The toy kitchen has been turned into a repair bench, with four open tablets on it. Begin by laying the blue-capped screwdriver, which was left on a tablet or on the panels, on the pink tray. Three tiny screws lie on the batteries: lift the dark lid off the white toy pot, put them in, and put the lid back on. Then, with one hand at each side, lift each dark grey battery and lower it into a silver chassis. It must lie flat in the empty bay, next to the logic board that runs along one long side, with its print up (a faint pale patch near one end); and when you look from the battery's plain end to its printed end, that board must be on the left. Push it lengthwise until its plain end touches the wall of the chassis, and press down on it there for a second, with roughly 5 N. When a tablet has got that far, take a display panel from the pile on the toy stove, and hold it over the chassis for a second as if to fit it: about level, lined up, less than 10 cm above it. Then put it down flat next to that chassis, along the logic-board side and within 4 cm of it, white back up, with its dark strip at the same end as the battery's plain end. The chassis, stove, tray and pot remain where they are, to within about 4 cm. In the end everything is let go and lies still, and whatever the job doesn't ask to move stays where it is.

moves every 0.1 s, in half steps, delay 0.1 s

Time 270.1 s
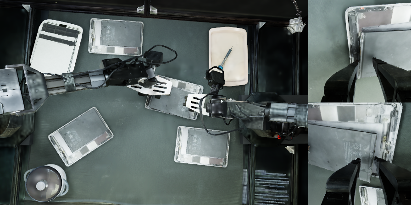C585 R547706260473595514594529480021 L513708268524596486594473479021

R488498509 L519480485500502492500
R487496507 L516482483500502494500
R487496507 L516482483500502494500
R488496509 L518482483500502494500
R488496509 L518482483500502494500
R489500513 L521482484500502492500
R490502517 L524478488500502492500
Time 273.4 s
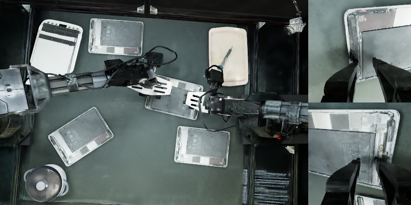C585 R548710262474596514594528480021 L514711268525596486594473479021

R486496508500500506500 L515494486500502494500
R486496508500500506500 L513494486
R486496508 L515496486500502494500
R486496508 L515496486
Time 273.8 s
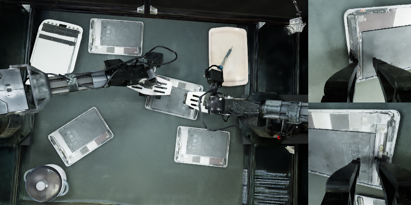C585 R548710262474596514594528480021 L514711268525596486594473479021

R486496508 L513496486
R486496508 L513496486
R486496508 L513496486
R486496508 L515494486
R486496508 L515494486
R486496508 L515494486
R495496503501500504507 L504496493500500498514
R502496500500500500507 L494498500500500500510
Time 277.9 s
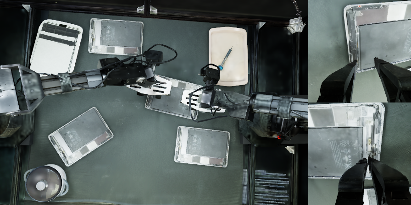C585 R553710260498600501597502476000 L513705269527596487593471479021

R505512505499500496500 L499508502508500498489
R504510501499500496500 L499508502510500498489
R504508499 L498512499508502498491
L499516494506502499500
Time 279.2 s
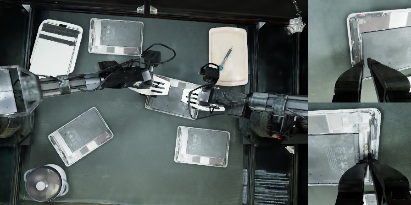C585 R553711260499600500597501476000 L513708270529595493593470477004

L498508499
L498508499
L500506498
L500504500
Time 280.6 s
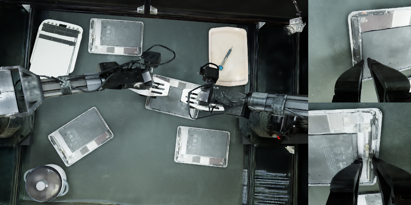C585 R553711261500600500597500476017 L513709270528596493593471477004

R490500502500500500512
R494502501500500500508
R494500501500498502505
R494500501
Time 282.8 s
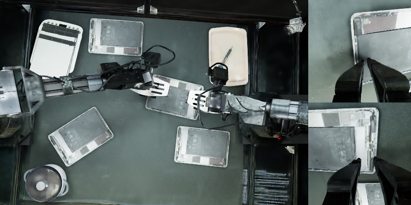C585 R554701260490599510596512477019 L513711270527596493593472477003

R500492494 L485518500500500506500
R499496496 L485518498500500506500
R499498496 L485518498500500506500
R499498496 L485518498500502506500
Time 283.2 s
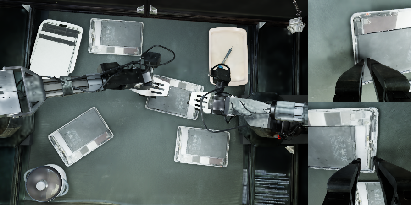C585 R554701260489599512596514477019 L513711270527596493593472477003

R499498494 L485518498498502507500
R499498496 L485518498498500507500
L485520498498500507500
L485520498498500507500
L485520498498500507500
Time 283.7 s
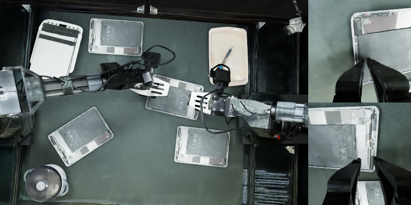C585 R554700260488599512596514478019 L513711270527596493593472477003

L485520498498500507500
L485520500500500506500
L485520498498500507500
L485520498498500507500
L485520498498500507500
L485520500500500506500
R505494503500494500500 L496496499500500500500
R510488508500486498500 L506474500501500496500
R516482512500482498500 L511448501503500489500
R519482518499482496500 L515424502504500484500
R521480517499480496500 L495414503510506489505
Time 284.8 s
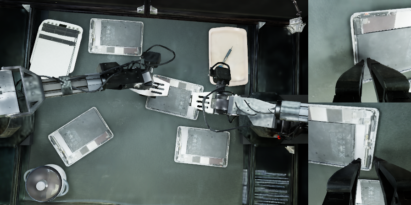C585 R556698261489599510599513489019 L513706270530595494592470477003

R521480517499480496500 L469424502515512496505
R520480515499480496500 L442448499521518509505
R519480516499480496500 L425466497525522516500
R511486512500488498500 L441478497518516512500
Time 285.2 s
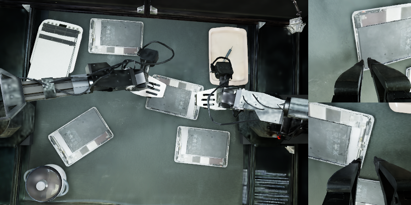C585 R560695263491599508600509504019 L504699270524597503591478464005

R508484514498488500500 L440482499518516514500
R510480516498482499500 L428482502523520517500
R505482513500488500500 L446482499518516514500
R504480515500488500504 L445484496518518514505
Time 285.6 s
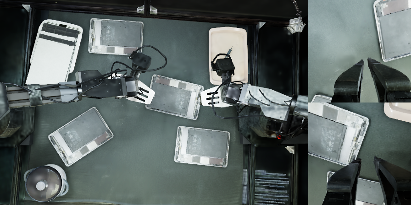C585 R563693264492599507599507513019 L495697270516598511589490455005

R504478517500482500500 L432486499521520519505
R507474521500480500500 L419484498524524523505
R507472521500480500500 L415484497527526524500
R507470519498480500500 L415486499527526526500
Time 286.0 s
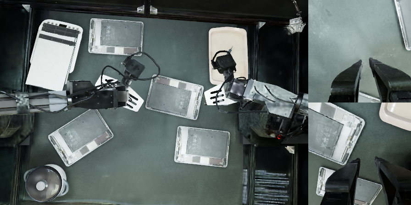C585 R567690267494600505596505528022 L480696270504597525581511442011

R509470518498480499500 L416488501527526526500
R509472520500480498500 L416490501527526526505
R507472521500480500500 L416488501527524524505
R507472521500478500500 L416488501527524526505
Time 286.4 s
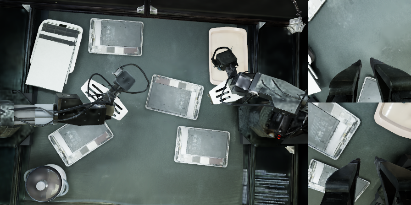C585 R570687269496600503592503540022 L468695270495592538569531435015

R507470521500478500500 L416490501529524525500
R507470521500480500505 L416490501529524525500
R509470520500480500505 L414492502529524525500
R510470522500480500500 L414492504527524526505
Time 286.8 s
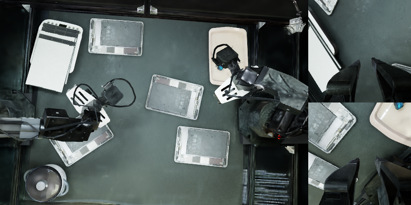C585 R573683271498600502585501553026 L453694269488583554552552432017

R509470520498478500500 L412492504527522526505
R509472520498480500500 L412490502529522525505
R510472522500480500500 L410492503529522525500
R503478518500488502500 L441494503519516518500
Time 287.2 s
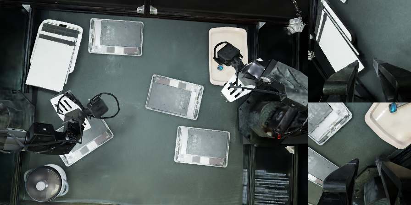C585 R576679273499600501576500565026 L439693269486571569533569435023

R500478516500490502500 L444494506519514516500
R502478516500488500500 L440496507519512516500
R502478516500488500500 L441496503519512516500
R500482515500492502500 L459496502513508511500
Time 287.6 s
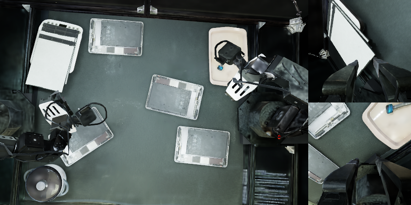C585 R578677274501600500570500571026 L430692269486563576520577440024

R497486513500494502500 L464496505511506510505
R497486513503496503500 L465496507510506508505
R497486513503496503500 L465496507510504508500
R497486513501496504500 L469496506510504508500
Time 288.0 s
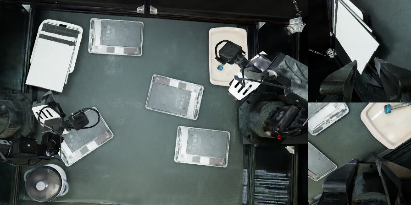C585 R579676275501600500568499574026 L426691268487559579514580442028

R495488512 L472498505510504506500
R495488512500498502500 L474498505510502506500
R494488510 L474498505508502506500
R494488510500498502500 L473498507508502506500
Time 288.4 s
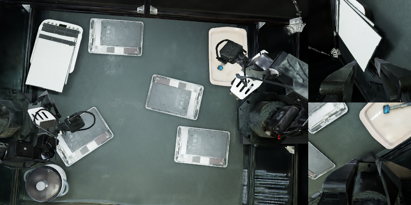C585 R580675276502600500566499575026 L422691268488556582510583445028

R493490512 L475498506508502506500
R492490510 L481498507505500505500
R492492510 L485498506
R492492510 L487498507
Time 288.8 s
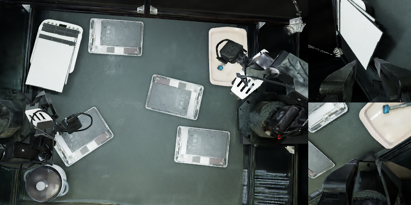C585 R580675276502600500565499576026 L421691268488555583508584446028

R492494508 L489498507
R496496507 L489500507
R495498503 L489500507
R497498503 L491500504
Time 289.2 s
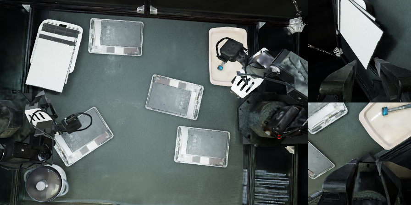C585 R579674277501600500566499576026 L420691269488554583508584446028

L495500503
L497500503
hold
hold
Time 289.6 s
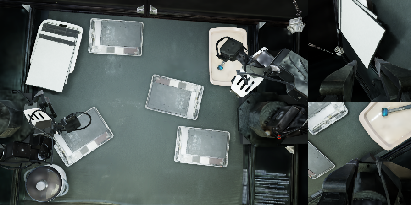C585 R579674277500600500566500576026 L420691269487554583508584447028

hold
L498520499504500499500
L496540499508500500500
L498534499506502500500
L497532505505504503500
L497532511
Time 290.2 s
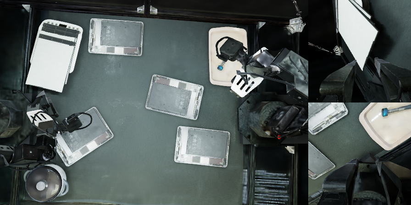C585 R579674277500600500566500576026 L419696269487550586508587451028

L497532513504502501500
L499522511
L496514516
L494508518
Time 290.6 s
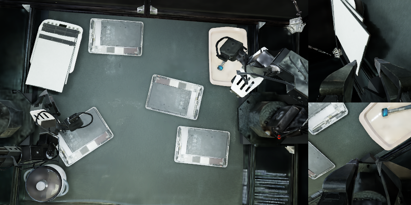C585 R579674277500600500566500576026 L419701271488548587507588453028

L494506518
L494506518
L494506518
L494504518
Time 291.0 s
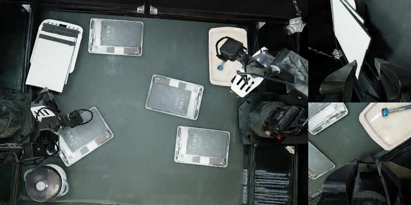C585 R579674277500600500565500576026 L419702274488548587507588453028

L495504514
L496502507
L497500503
L497500503
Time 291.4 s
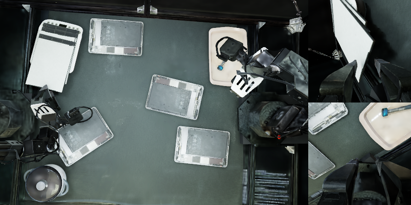C585 R579674277500600500565500576026 L418702276488548587507588453028

L497500503
L497500503
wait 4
L500500502
L501500504
L502500501500500500473
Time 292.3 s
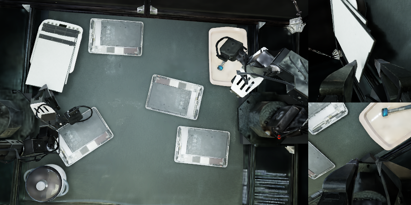C585 R579674277500600500565500576026 L418702276488548587507588453028

L500500502500500500473
L500500500500500500485
L500502500500500500492
L500502500498500500492
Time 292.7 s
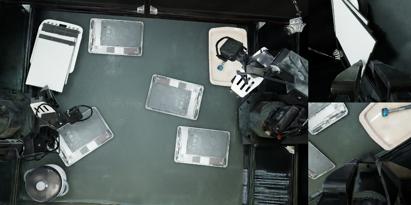C585 R579674277500600500565500576026 L418702276488547587507588453010

L500502500498500500492
L498500490
L496498485
L495484481511500501492
L496468478519500503492
L499452480534500504492
L504440483542500504493
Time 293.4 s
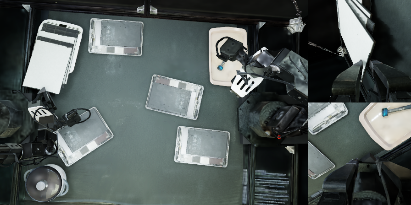C585 R579674277500600500566500576026 L416697274486539591505592462007

L511434481547504504494
L517434477547506504500
L543454468532514502500
L567474464518522499500
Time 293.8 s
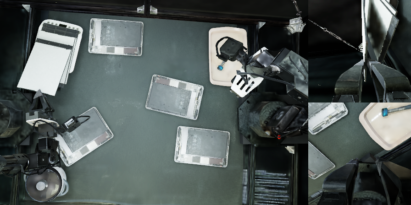C585 R579674277500600500566500576026 L420687270489514598501599486003

L583486460510526499500
L560492470506520499498
L562494469504522499498
L572494467504524499498
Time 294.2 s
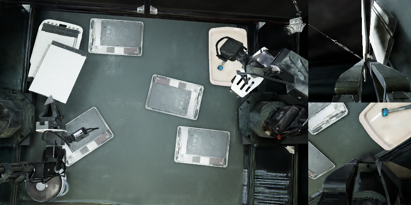C585 R579674277500600500566500576026 L431687266502512599499599488003

L583494462504528499498
L564494469503522497498
L564494467501522498498
L573496463502526500498
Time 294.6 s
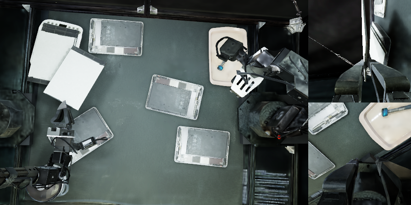C585 R579674277500600500566500576026 L441687262513511599498599489003

L586496457501530498498
L565496465501524498498
L565494465501524498498
L574494460501526498498
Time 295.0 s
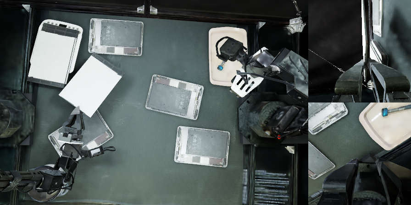C585 R579674277500600500566500576026 L453687257528511595495599490003

L586494457501530496498
L565494465501524496498
L566494467501524496498
L575494462501526498498
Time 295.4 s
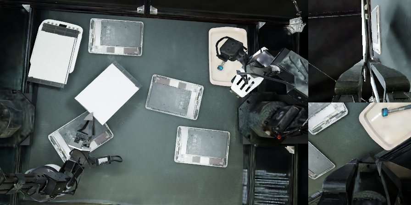C585 R579674277500600500566500576026 L465687251542511590494599490003

L587492459501528496498
L566492468501520496498
L566490468501522496498
L573492465501526496498
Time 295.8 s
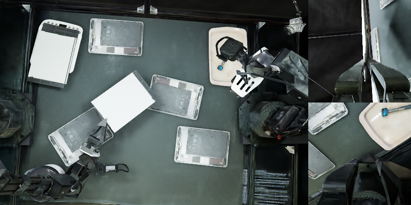C585 R579674277500600500566500576026 L476688246555511583493599492003

L585490460501530496498
L566490468499522496498
L566488468499520496498
L575488464501524496498
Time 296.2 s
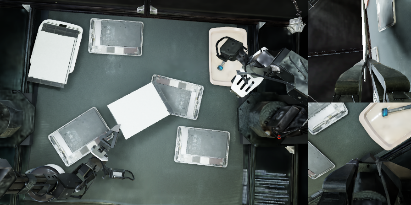C585 R579674277500600500566500576026 L486688242565512575491599492003

L585488462500528494498
L566486468500520494498
L566486468499520494498
L575484464499524494498
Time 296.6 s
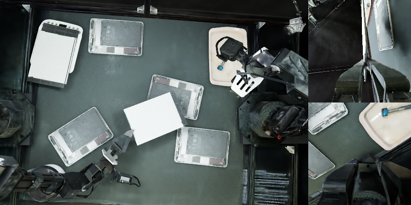C585 R579674277500600500566500576026 L497689237574512566490599493003

L587484459500528494498
L567482470500520494498
L566480468500522494498
L575478462500524494498
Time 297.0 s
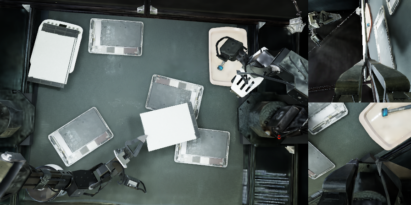C585 R579674277500600500566500576026 L509689232583512555489599495003

L586478457500528494498
L568478468499520494498
L566476468498520492498
L570476466500520492498
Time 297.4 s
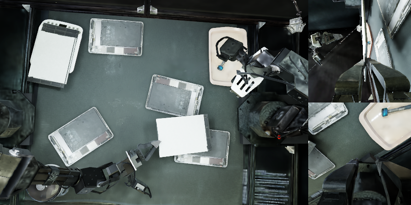C585 R579674277500600500566500576026 L520690227590513543488599496003

L570474467500520492498
L561472474498516492498
L550472477498512492498
L540476479498510492498
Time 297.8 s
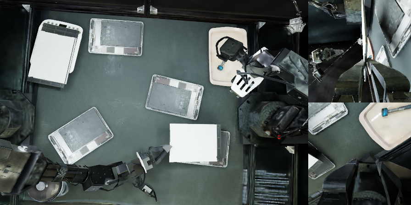C585 R579674277500600500566500576026 L529691223593513533487599497003

L535480483500508492498
L531478484500506492498
L528478487498506490498
L526478487498506490498
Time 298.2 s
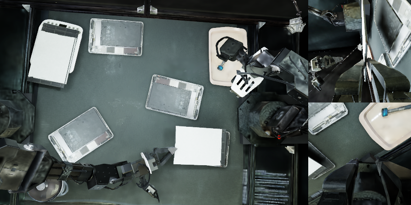C585 R579674277500600500566500576026 L532693221595513529487599499003

L526476489498504490498
L526474489496504491498
L524472490496504491498
L518470491498502490498
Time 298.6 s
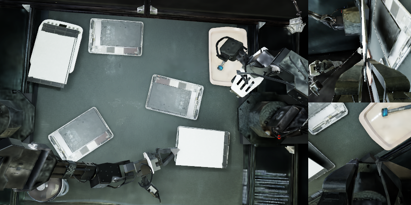C585 R579674277500600500566500576026 L535694220596513526487599499003

L515468494498500490498
L513468495498500490498
L513466495498500490498
L513464495498500490498
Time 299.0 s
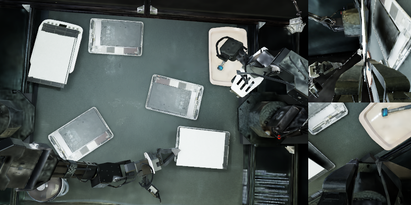C585 R579674277500600500566500575026 L535694220596513526487599499003

L508474498498498492498
L506478499
L501486498
L501490498
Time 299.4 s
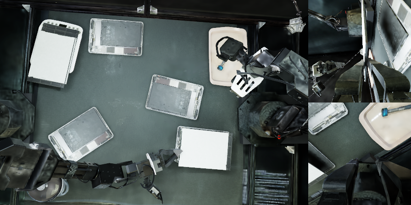C585 R579674277500600500566500575026 L536691220596510526490599498003

L501492498
L501492498
L500492498
L499492496
L499494496
L500494498
L500496500
hold
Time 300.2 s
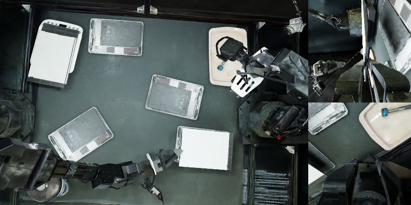C585 R579674277500600500566500575026 L537691220596510527491600498003

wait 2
L501500471499500504505
L501500440498500507500
L499500434498502507500
L496506422498504507500
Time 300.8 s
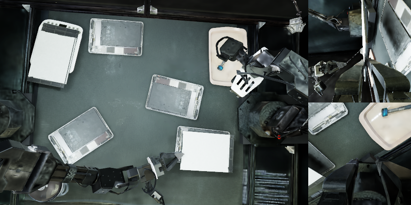C585 R579674277500600500566500575026 L537689214596512527489599496003

L499510424498500509500
L501516417499500513500
L499526438501500510500
L498526435501502510500
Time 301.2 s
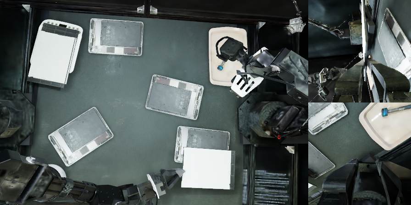C585 R579674277500600500566500575026 L537687200595516527485599494003

L498524430501500512500
L500524419499500513500
L497526433498502509500
L499536434498502515500
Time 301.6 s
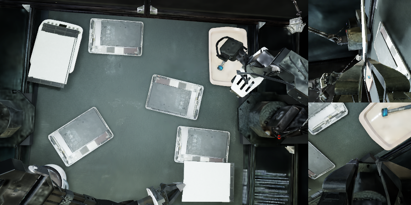C585 R579674277500600500566500575026 L537687189594520527481598493003

L506548436498500523500
L507560457493502531500
L502568477491502535500
L497570488489502538500
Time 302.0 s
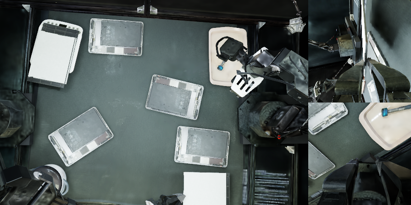C585 R579674277500600500566500575026 L537693182590535526466594490003

L495570495490502540500
L499554502493500529500
L499556504492500525505
L498558507494500526500
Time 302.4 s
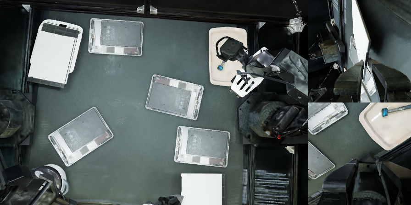C585 R579674277500600500566500575026 L536697180583551524451586486006

L495562505494500526500
L496556507495498522505
L496554509495498520500
L496554509495500520500
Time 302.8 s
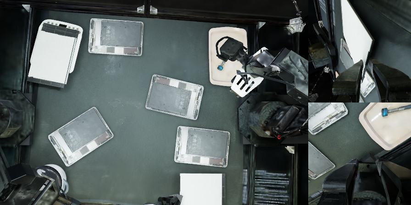C585 R579674277500600500566500575026 L536700179577560522442580483008

L496556509495500522505
L496556509495500522500
L499552511498498517500
L498546509499498511505
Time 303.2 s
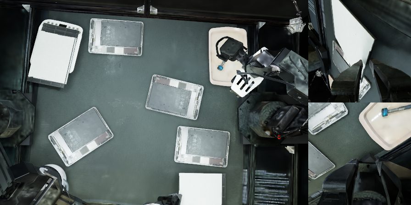C585 R579674277500600500566500575026 L535703179571567520435574481010

L498544509500498508500
L499540511
L499538511
L499536511
